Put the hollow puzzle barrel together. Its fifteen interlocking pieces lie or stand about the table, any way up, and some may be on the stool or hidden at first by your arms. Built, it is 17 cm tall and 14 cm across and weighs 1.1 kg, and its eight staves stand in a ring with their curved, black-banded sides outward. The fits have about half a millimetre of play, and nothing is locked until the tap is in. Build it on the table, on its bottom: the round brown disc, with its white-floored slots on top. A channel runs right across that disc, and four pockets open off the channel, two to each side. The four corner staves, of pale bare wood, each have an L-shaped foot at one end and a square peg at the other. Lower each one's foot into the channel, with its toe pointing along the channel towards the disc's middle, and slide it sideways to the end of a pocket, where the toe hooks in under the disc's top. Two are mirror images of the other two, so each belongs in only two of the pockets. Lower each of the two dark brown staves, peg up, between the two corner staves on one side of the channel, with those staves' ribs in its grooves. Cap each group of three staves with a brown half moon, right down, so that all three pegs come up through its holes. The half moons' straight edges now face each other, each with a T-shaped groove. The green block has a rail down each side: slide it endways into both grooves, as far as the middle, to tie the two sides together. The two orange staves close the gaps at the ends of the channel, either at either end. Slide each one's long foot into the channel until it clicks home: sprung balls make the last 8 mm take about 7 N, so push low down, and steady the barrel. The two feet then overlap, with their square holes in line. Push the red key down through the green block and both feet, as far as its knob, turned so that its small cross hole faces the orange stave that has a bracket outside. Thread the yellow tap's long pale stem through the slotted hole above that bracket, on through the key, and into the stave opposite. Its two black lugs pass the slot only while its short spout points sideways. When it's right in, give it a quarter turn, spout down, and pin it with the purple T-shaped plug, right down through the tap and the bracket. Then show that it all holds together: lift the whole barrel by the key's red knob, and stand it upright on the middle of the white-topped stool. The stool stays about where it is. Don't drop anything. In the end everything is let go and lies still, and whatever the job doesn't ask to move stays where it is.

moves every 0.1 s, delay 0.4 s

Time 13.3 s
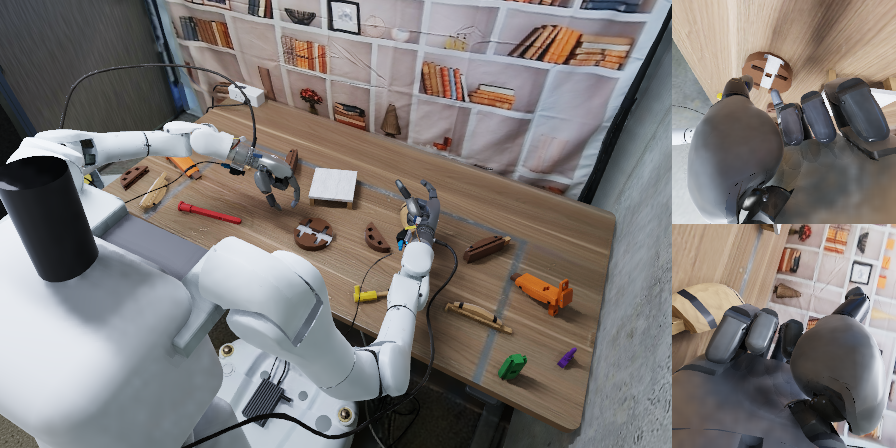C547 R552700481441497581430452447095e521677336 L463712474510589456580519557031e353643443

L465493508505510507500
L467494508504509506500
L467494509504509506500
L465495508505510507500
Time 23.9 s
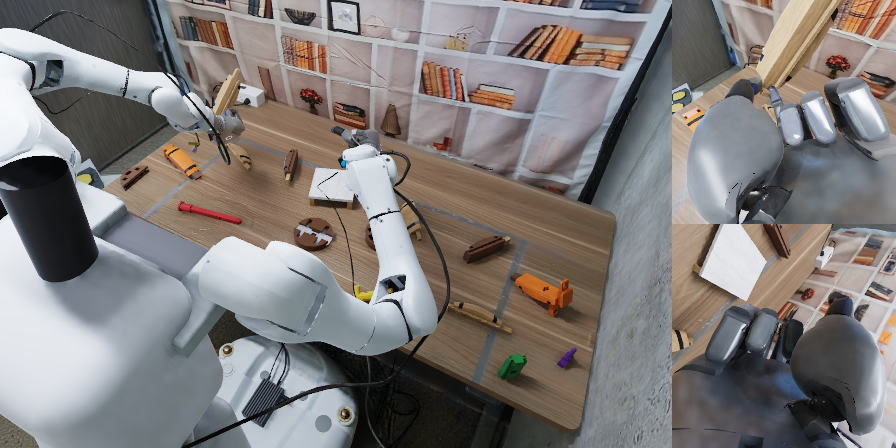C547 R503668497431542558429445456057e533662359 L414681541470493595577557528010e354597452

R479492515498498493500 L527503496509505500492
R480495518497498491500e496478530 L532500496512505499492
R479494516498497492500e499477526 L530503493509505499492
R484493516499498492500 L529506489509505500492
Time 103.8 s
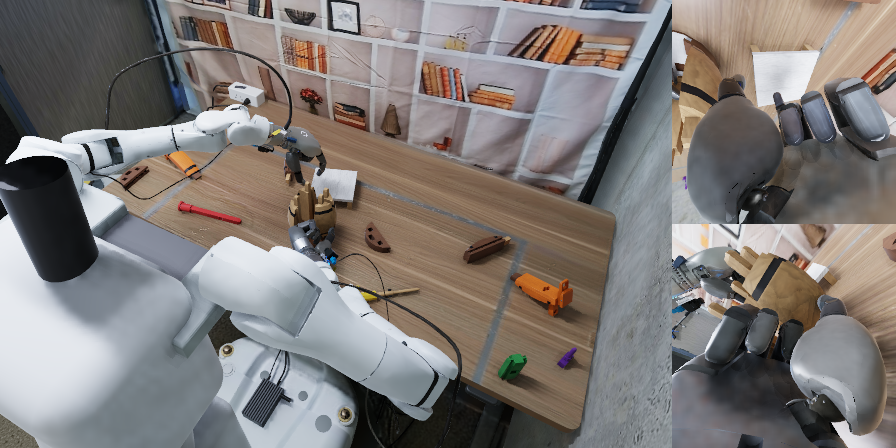C547 R496721460552499585585505448031e538663328 L482706498496600506566498575047e366648446

R499501497
R499501496
R498500495
R499500496
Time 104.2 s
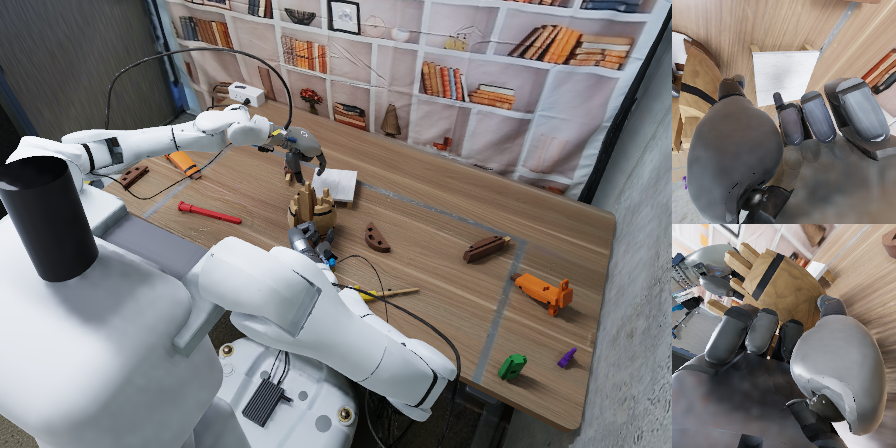C547 R495721460552499585585505448031e537664327 L482706498496600506566498575047e366648446

R500501498
hold
hold
R499501498
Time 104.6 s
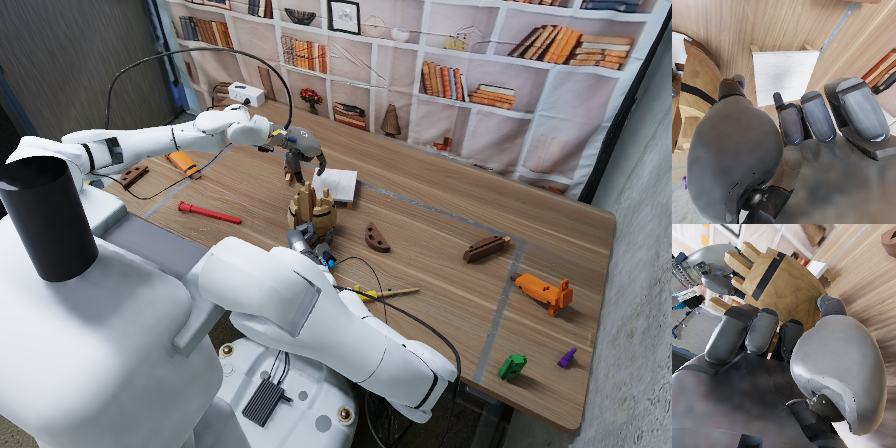C547 R495721458552499585585505448031e537664327 L482706498496600506566498575047e366648446

R499501497
R497501495
R496501493
R496501492
R496501492
R497501494
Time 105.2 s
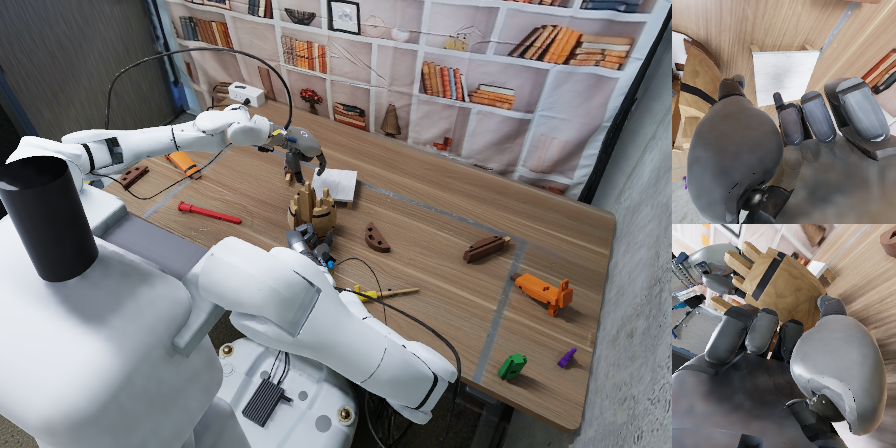C547 R494721458553499585585505448031e537664326 L482706498496600506566498575047e366648446

R497501494
R497501493
R497501494
R499501497
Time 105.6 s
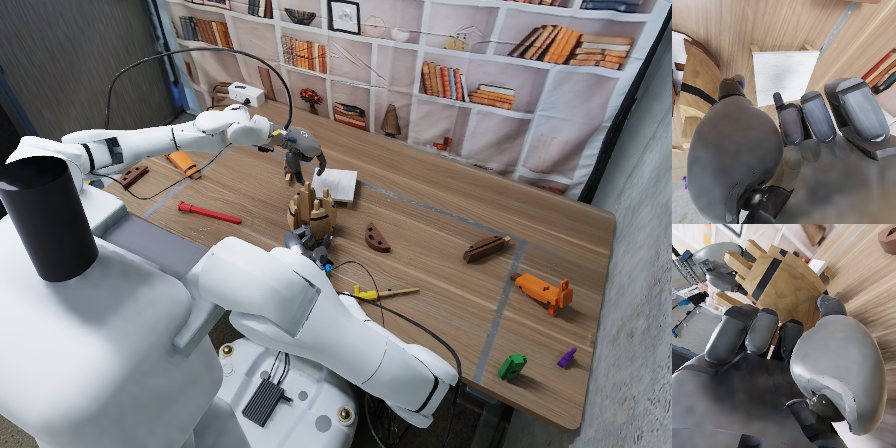C547 R493721455552499585585505448031e537663325 L482706498496600506566498575047e366648446

hold
hold
hold
hold
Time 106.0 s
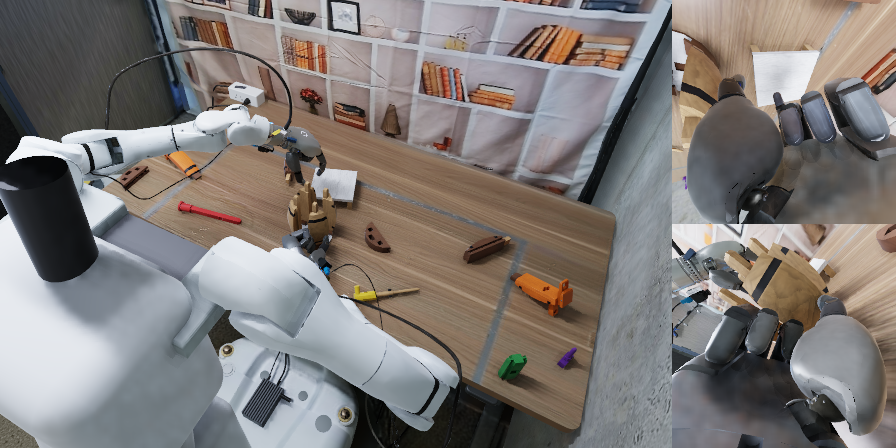C547 R492721453552499585585505448031e537663324 L482706498496600506566498575047e366648446

R500501499499500500522
R500500499499500500522
R500500499500500500516
hold
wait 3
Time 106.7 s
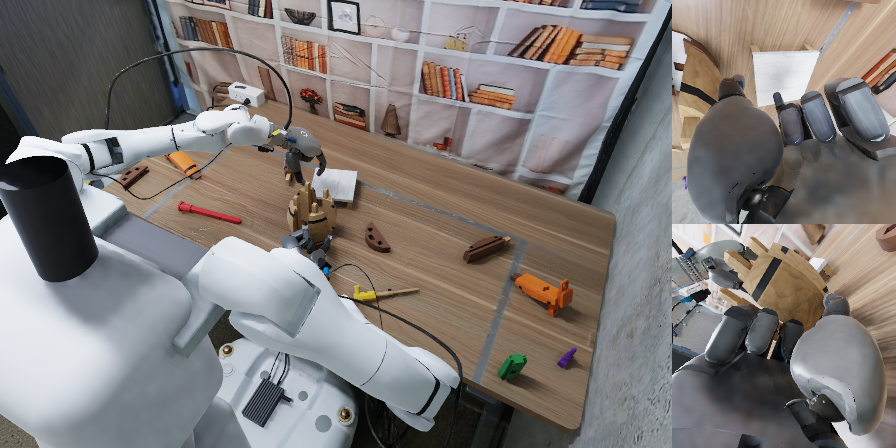C547 R492721453552500585585504448045e538663324 L482706498496600506566498575047e366648446

R496503494 L497493502503503501484
R492506488 L495486503507506502484
R489509484 L492482506510508503495
R489508484 L491482506511509504500
R490507485 L490486507512511505500
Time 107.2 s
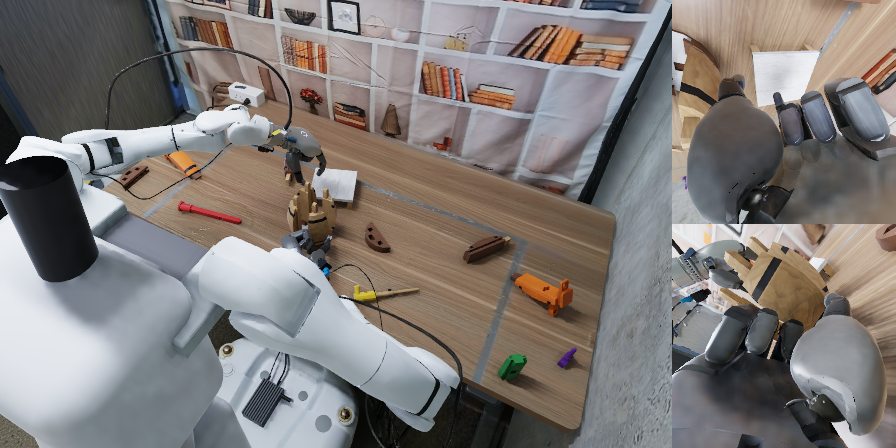C547 R492722452552499585585504448046e537663323 L482706498496600507567498574040e365647446

R490506486 L490489507513512505500
R494504492 L488495507513511505500
R497501497 L488499506512511505500
Re504497506 L488504505512512506500
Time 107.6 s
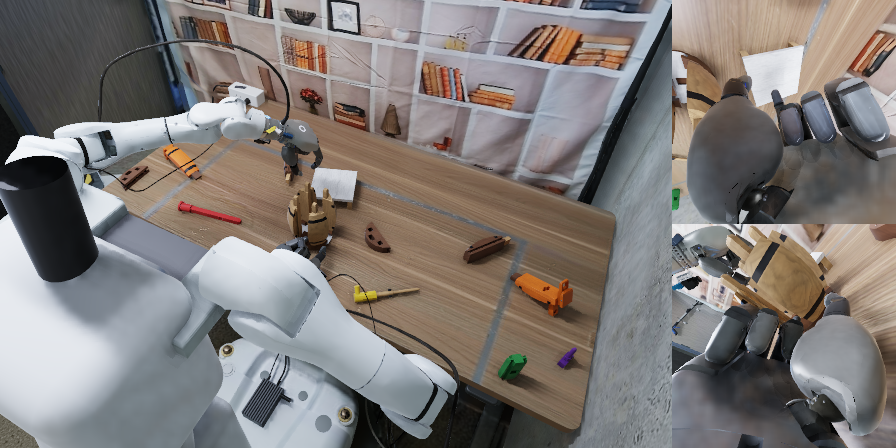C547 R488725447552499585585504448046e536664321 L479699500492597523577491563033e362643447

Re505497506 L489506506512512506500
R500498501 L489508505512511505500
R501498501 L488509505512511505500
L487511504512511506500
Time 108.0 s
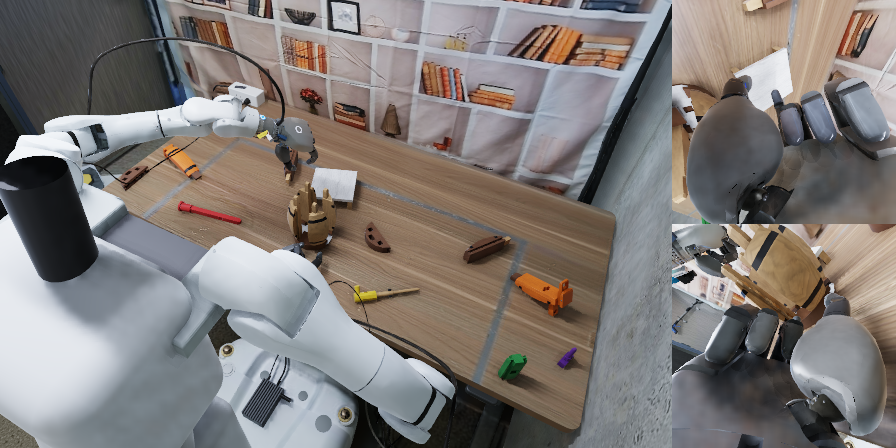C547 R486726444553500585585504447046e536664320 L475698503491590543587486547033e359639448

L488512505512511506500
L488514504511512505500
L488516504511512505500
L486522505512511506500
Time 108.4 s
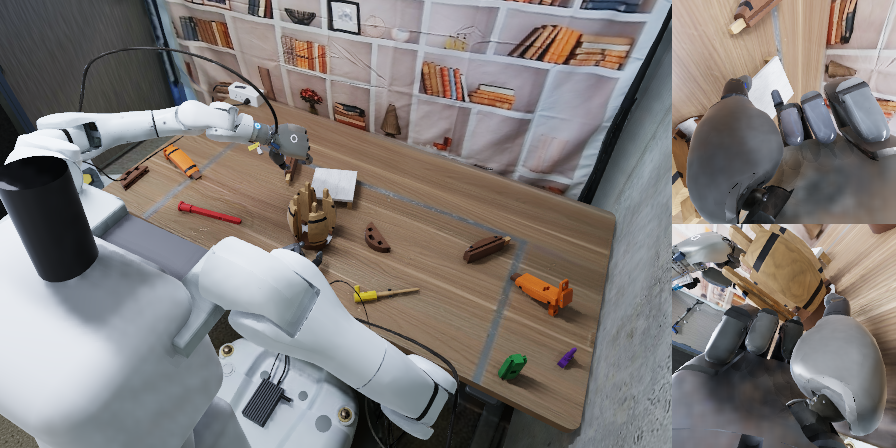C547 R487726444552499585585504448046e536663321 L471700506493580560595486530033e356637447

Re503498506 L486527504511511506500
Re504497506 L487531502509509505500
L489528503508507504500
L491525501506506504500
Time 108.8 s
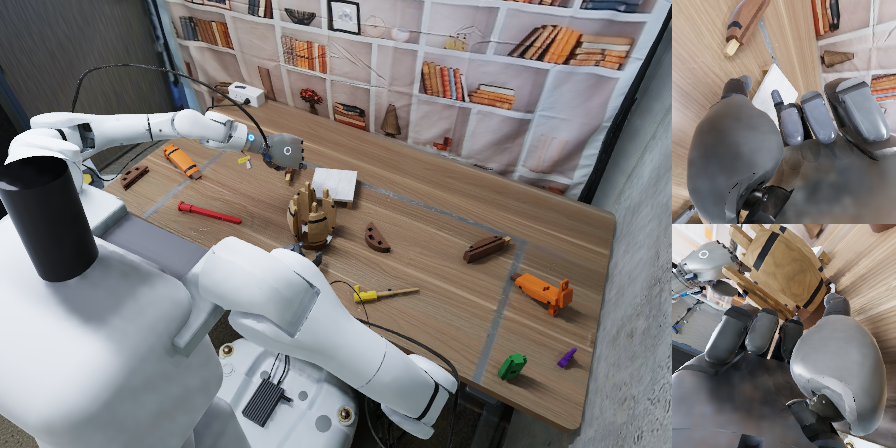C547 R486726444552500585585504448046e537663321 L468705509500566575599489510033e354637446

L493518500503503503500
L495514499502502501500
L498512499502503501500
L496514499501502502500
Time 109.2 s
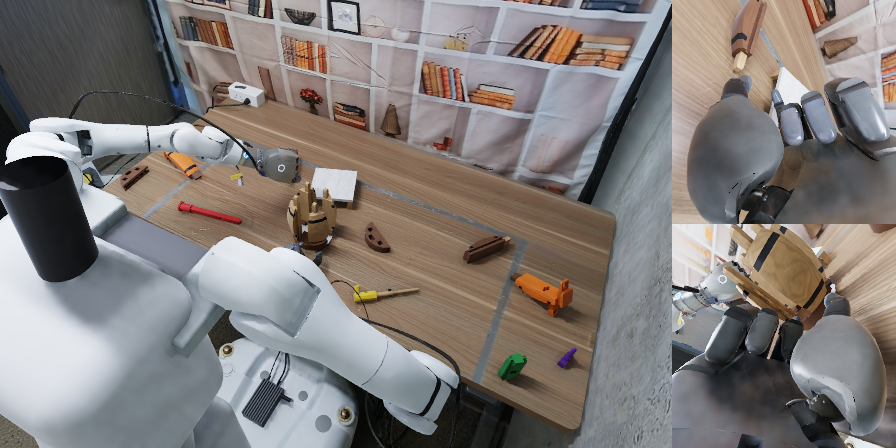C547 R486726444552499585585505448046e537663322 L464714510505555583600495497033e352639444

L497512500501502501500
L498510500502502501500
Re503498506 L497510499
Re503498506 L498510498501502501500
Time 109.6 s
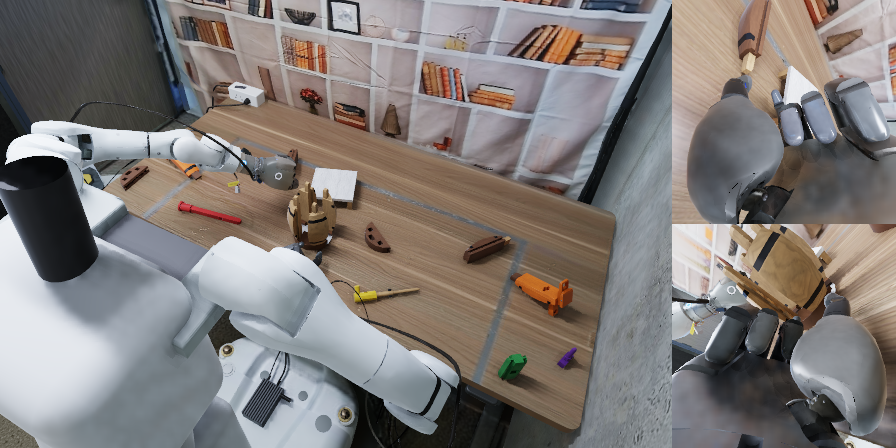C547 R486726444552499585585505448046e538662323 L463719511507553585600497493033e352640444

L498509499
L498506499
L500503499
L500502499
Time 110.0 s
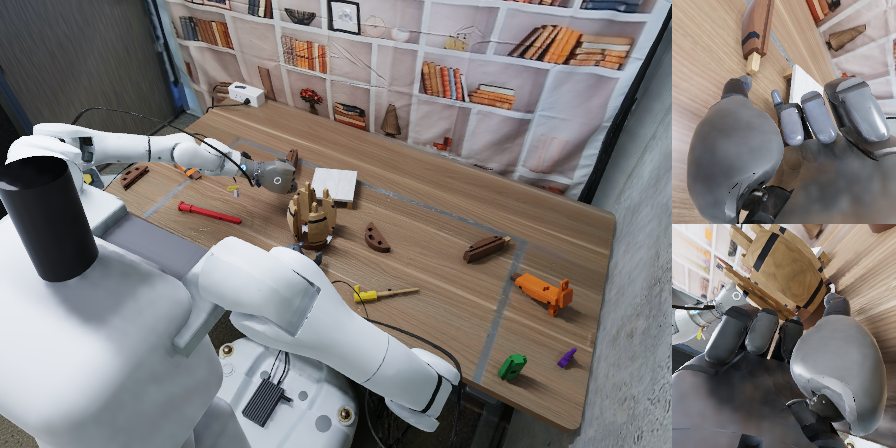C547 R486726444552499585585505448046e538662323 L462721511509550586600499491033e353641443

hold
hold
hold
hold
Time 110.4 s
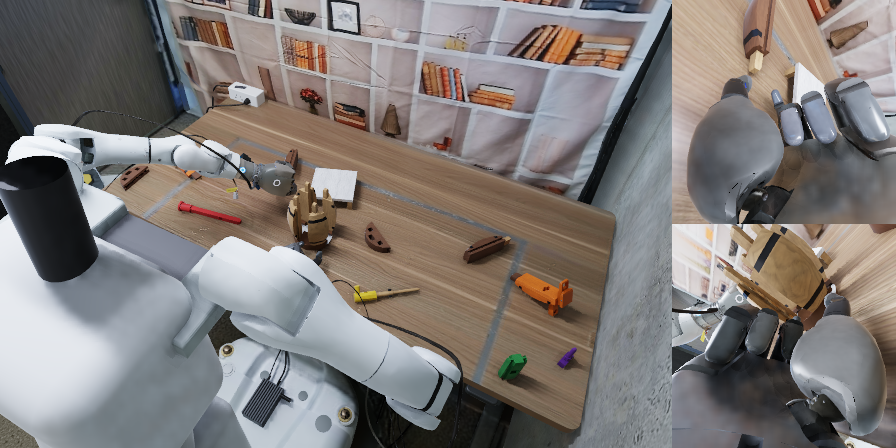C547 R486726444552499585585505448046e538662324 L462722511509550586600499490033e353642443

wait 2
L501505509
L502511517
L501508514
L501505513501499500500
L502505514
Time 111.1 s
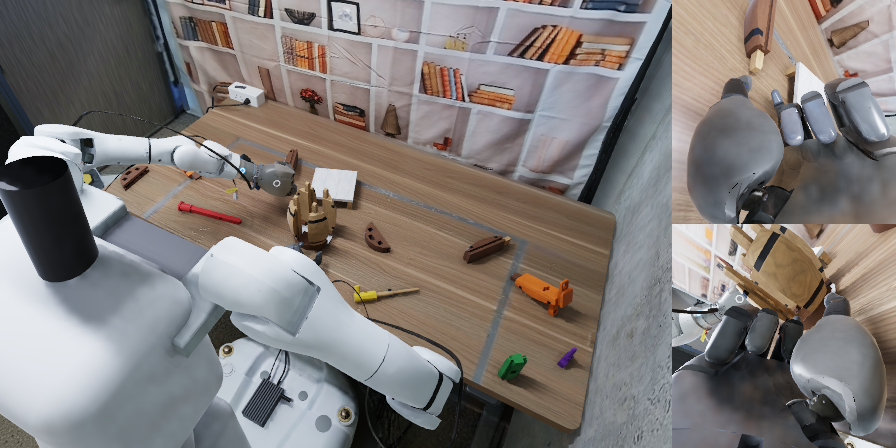C547 R486726444552500585585505448046e538662324 L462724512510551586599499490033e354642444

L501506514
L501505512
L502503510
L502503509
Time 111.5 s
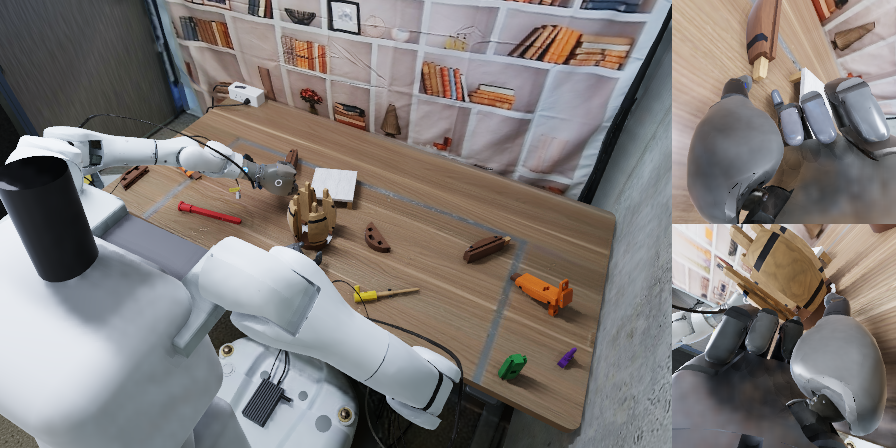C547 R486726444552500585585505448046e538662324 L462727517509550586600499490033e357644444

L502502508
L501502508
L501501508
L501501507
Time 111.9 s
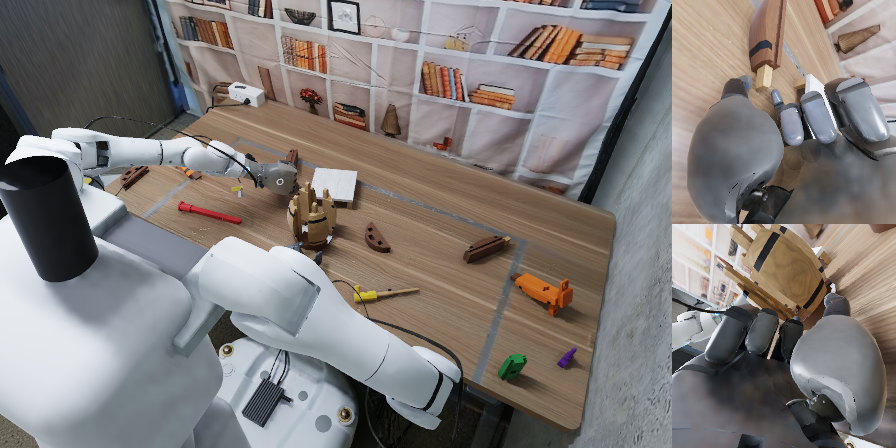C547 R486726444552500585585505448046e538662324 L463730521509550586600499490033e360646445

L501500505501500499466
L501499502501500499466
L500500501500500500495
L500500500500500500495
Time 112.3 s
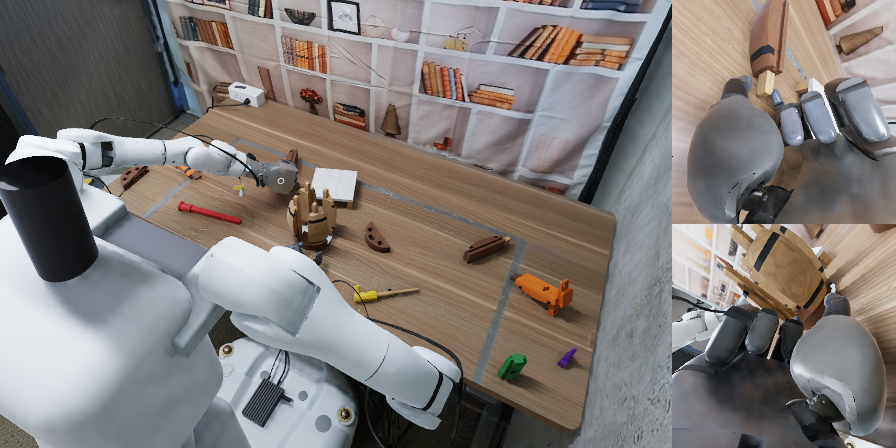C547 R486726444552500585585505448046e538662324 L463731523509550586600499490033e362646446

L500500500500500500495
hold
hold
hold
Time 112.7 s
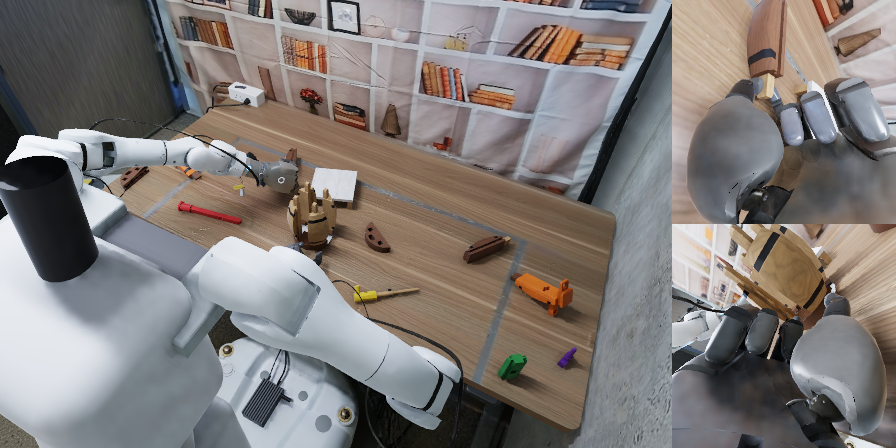C547 R486726444552500585585505448046e539662324 L463731524509549586600498490008e362646446

hold
R497499494498500499500 L500487500
R494498487496499499500 L500473500
R493496488495498499500 L502462499498498498495
R496496491494497498500 L504456498496496496495
R498495495495497498500 L504462496497497496495
R501493497494497498500 L504463493495496495495
R503493498492497498500 L504464488492494494495
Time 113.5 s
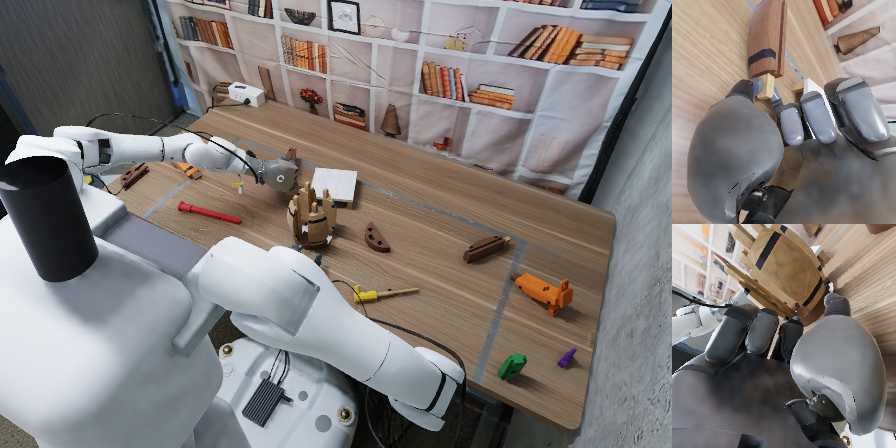C547 R485725441552503585585501448046e540659323 L463724522508552585600498492008e360643446

R504491501493497497500 L505464490494494494495
R504489501493496497500 L505465489493494493495
R504489500491496497500 L505465486491493493495
R504490501493497497500 L503472489493494495495
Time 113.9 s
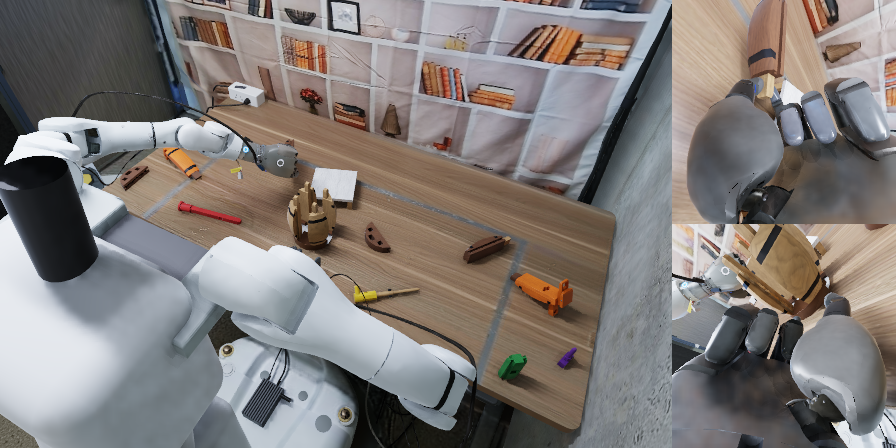C547 R486725438549511587587493452046e544655322 L464712517506560580600491499008e355638446

R503488502493496497500 L504472488493494494495
R504490499491495497500 L504470484490492493495
R504490502494497497500 L504476490494495494495
R505489503494497497500 L504476489494494494495
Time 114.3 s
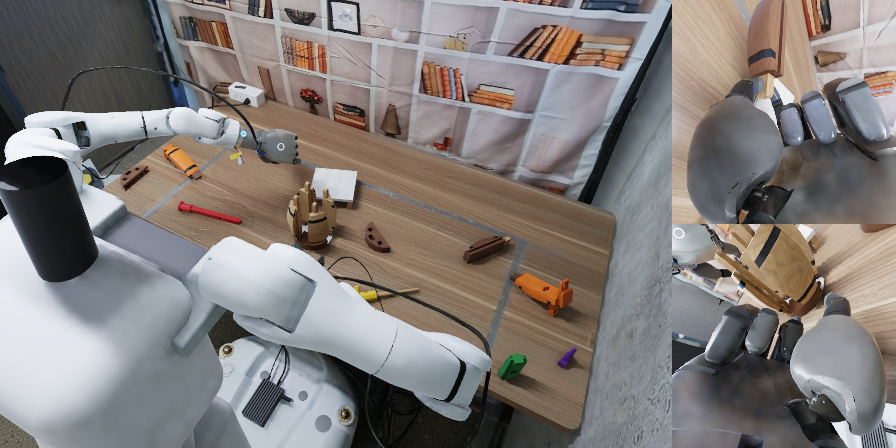C547 R488722438546519587589484457046e548649324 L467700512505569573598483510008e351635446

R504490499490495496500 L504474483489491492495
R507486501489495495500 L506469480488491491495
R507485503489495495500 L506470481489491491495
R506485504490495496500 L505473480489491491495
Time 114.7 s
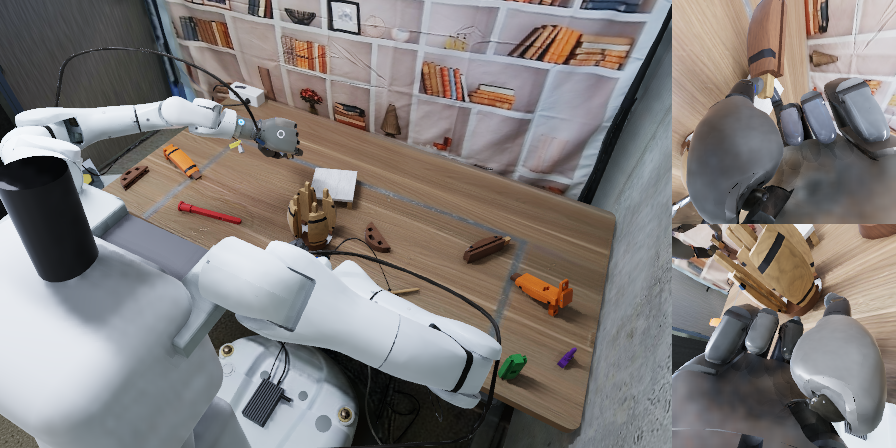C547 R489720437543527586590477463046e550645327 L468692507504576565595477520008e349633445

R506486503490495496500 L506474478488491491495
R507487502489495496500 L505475479488491492495
R508487503489495495500 L506475479488491491495e495505494
R508487504490495495500 L506475479488490491495e495507494
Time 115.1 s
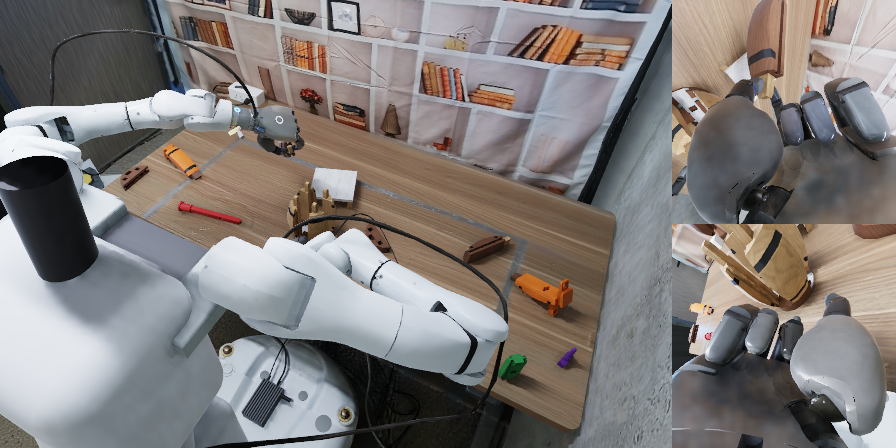C547 R492717435538542582590465476046e553640335 L471680497508587549587470540008e345632443

R507488504490495496500 L506477478488490491495
R507490503491496497500 L507477476488491491495
R506490503492497497500 L507478477488491491495
R504494502496498498500e502483516 L507479477488491491495
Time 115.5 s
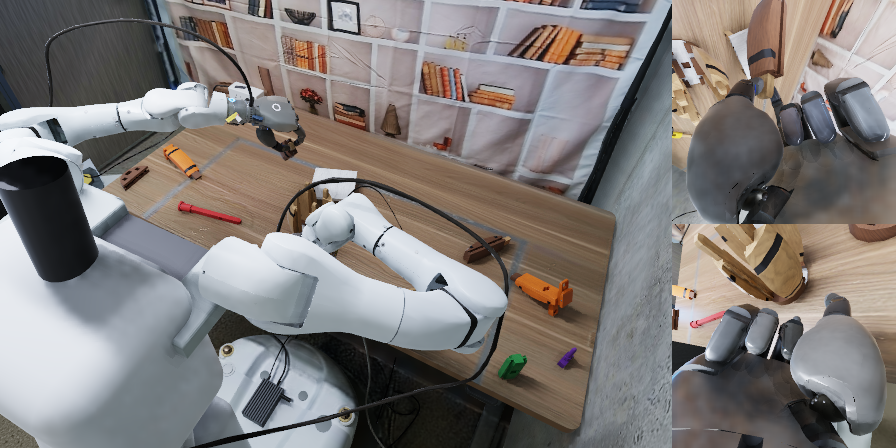C547 R494714434536554577589456489046e553637345 L473671488513594533576470557008e343632441

R501496503e504483508 L507479476487491491495
R502499500 L507481476487492491495
L508482476488491490495e507518497
L508486476488491491495e510523497
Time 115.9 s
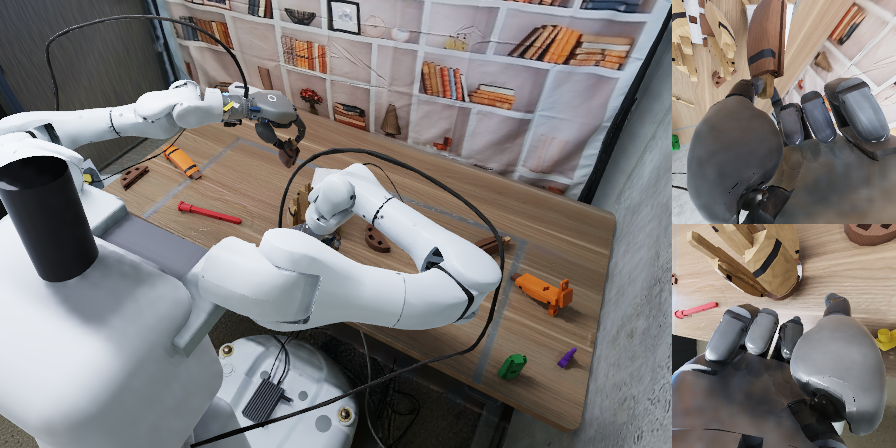C547 R496711434534561572588453498046e553634353 L475663479521596518563473573008e342634439

Re502490503 L508489474487492491495
Re503488504 L507492475487491490495
L507494477488492491495
L505497483492496494495
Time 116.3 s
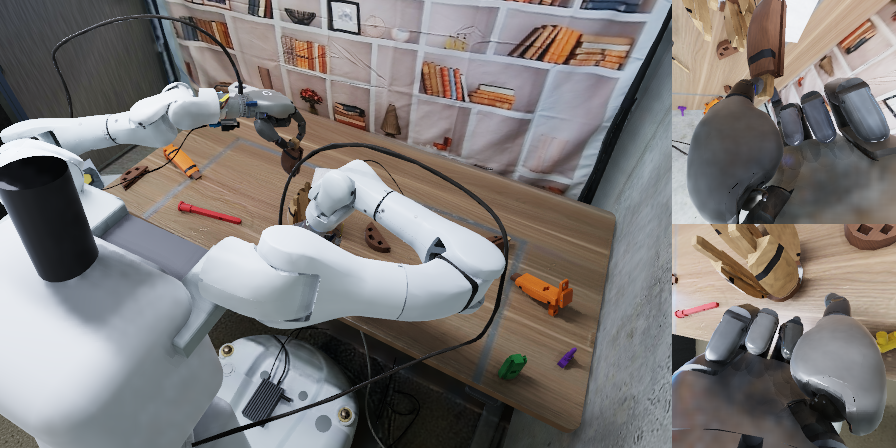C547 R497711434534560572588452498046e554630355 L478657470532595504549480585008e345639439

L504499486494496496495
L503500488494495496495
Re502489503 L505501486494497496495
Re502488504 L503500492496498497495
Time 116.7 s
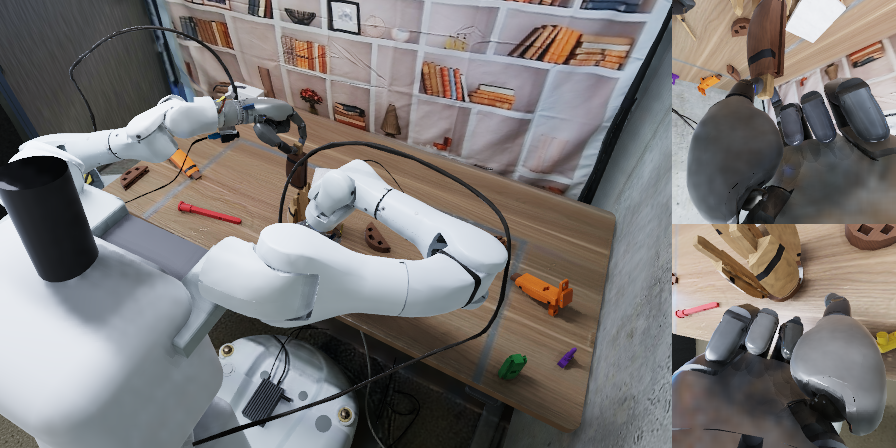C547 R497710434534560572588452498046e555628355 L480655462542590493538489592008e350647438

L501502496498499498495
L501504497499499499495
L501506497498499499495e503513491
L501506496e503515490
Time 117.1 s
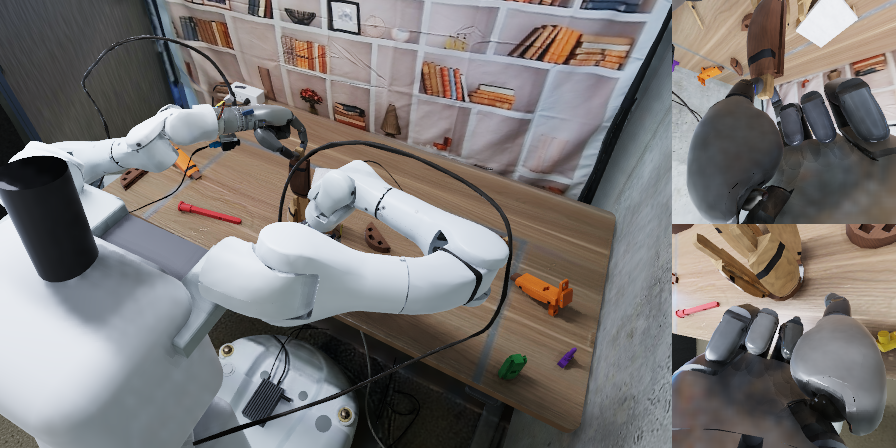C547 R496711434534560572588452499046e555626356 L481656458547588489533494594008e353651438

L501508496497499499495
Re501492503 L500505498
Re501493502
hold
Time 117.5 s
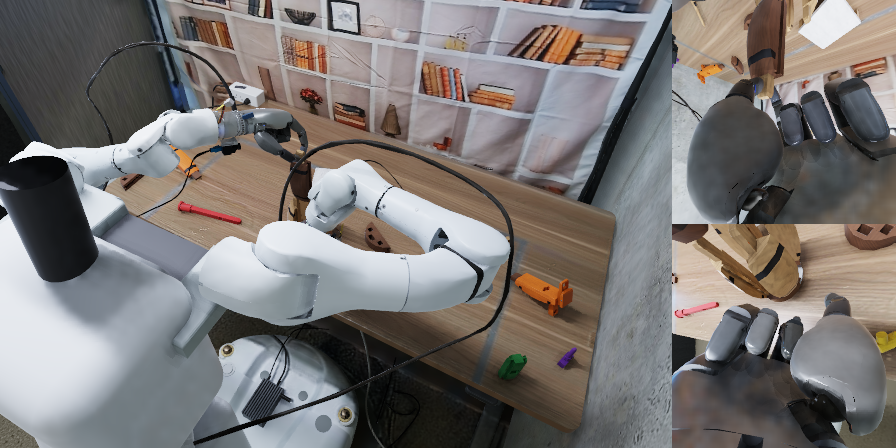C547 R497711434534560572588452498046e555625356 L482658457548587488532495595008e354654436

L500498501
L500498501
hold
hold
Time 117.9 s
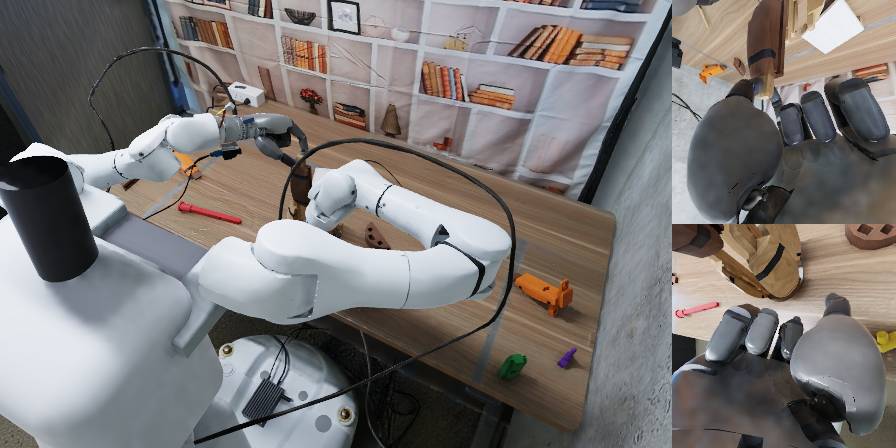C547 R496710434534560572588452498046e555624357 L482659456549586487531497595008e354656434

hold
hold
hold
hold
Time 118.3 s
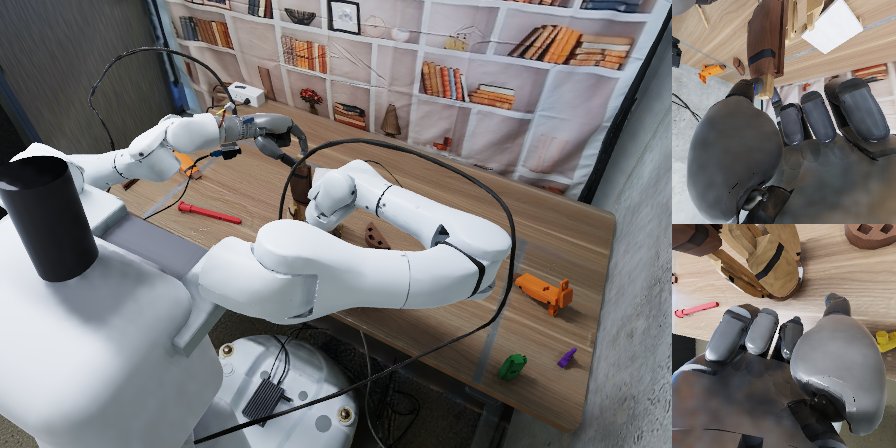C547 R497711434534560572588452499046e555624357 L482659456549586487531497595008e354656434

L499502502501502500495
L498503503501504500495
L496507504
L496507505
L498508501
L499508500
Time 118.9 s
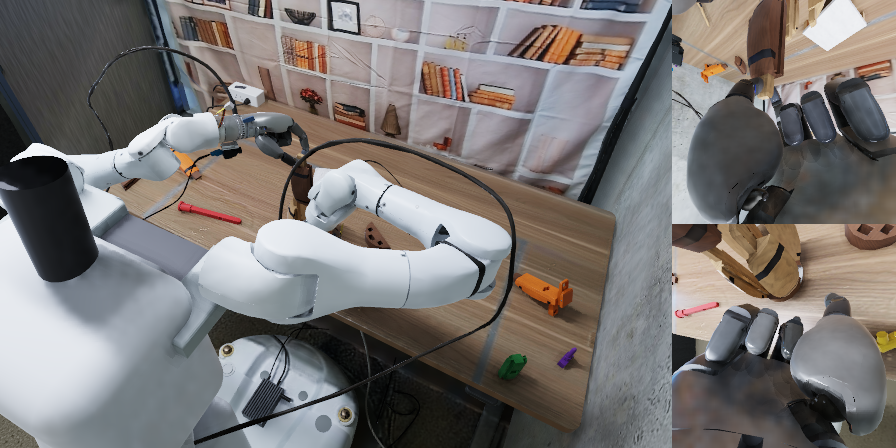C547 R497711434534560572588452498046e555623357 L482659456549586486534496594008e353656433

L499510500
L499511500
L498512500
L498511500
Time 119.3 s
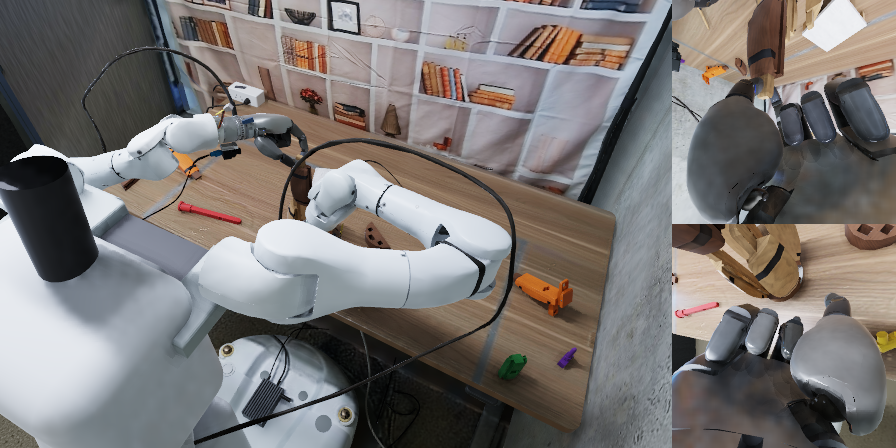C547 R497711434534560572588452498046e555623357 L482660457549586486534496594008e351657431

L498511499
L498511499
L498509499
L499506500e501504496
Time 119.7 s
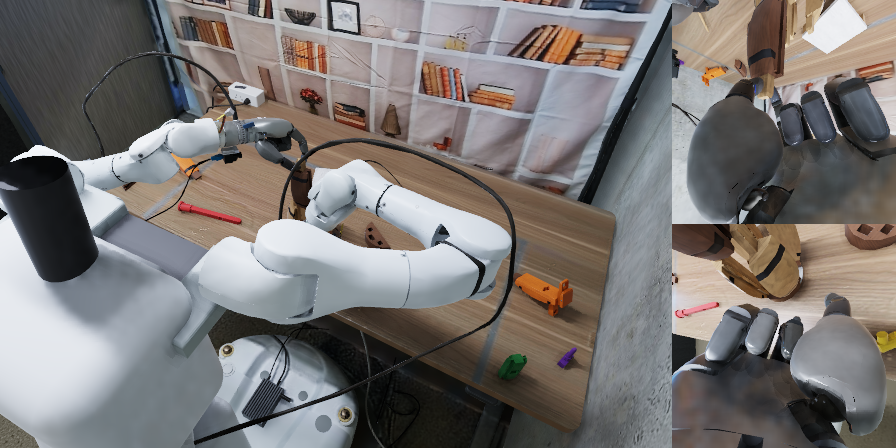C547 R497711434534560572588452498046e555623357 L482664457549586486534496594008e350658430

L499503500e502504498
L500502499
hold
hold
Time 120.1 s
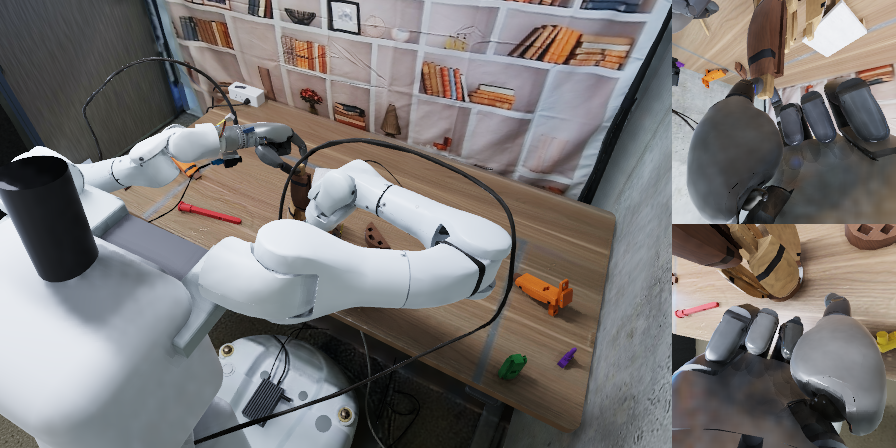C547 R497711434534560572588452498046e555623357 L481666457549586487534495594008e349659428

hold
L500502499
L500503500
L500504500
L500503500
L499503499
L500503499
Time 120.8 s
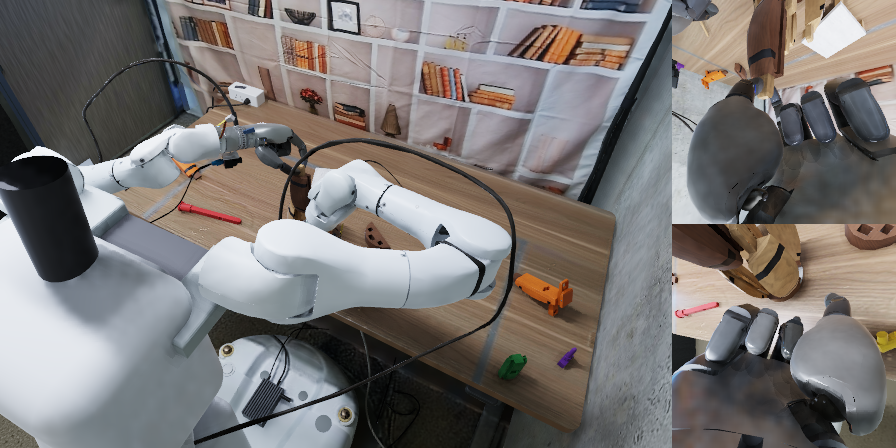C547 R497711434534560572588452498046e555623357 L481667457548586486534496594008e349659428

L500504500
L500505501
L499507500
L499508500
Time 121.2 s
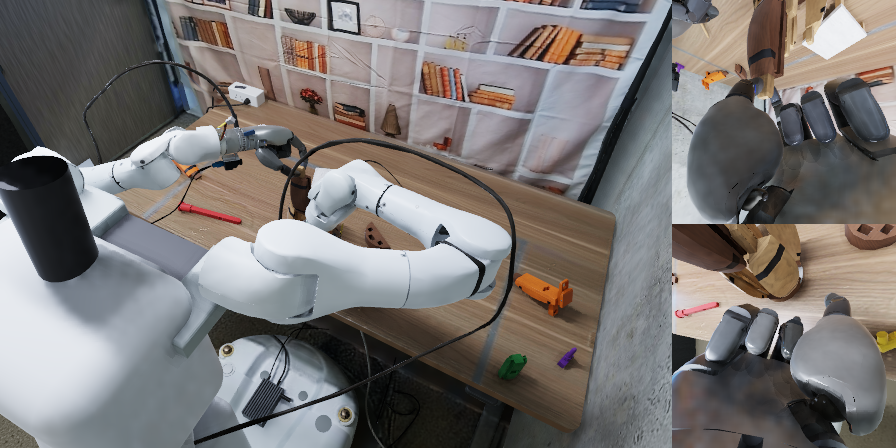C547 R497711434534560572588452498046e555623357 L481668456548586486534496594008e349660427

L499506500
L499503500
hold
hold
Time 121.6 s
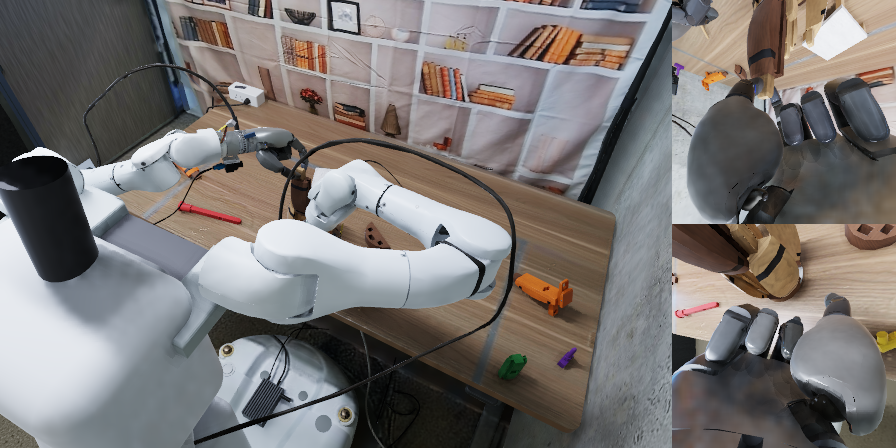C547 R497711434534560572588452498046e555623357 L481670456549586486534496594008e348660426

hold
L499508501500499501495
L499516501
L499523500
L499527499
L498529499498500501495
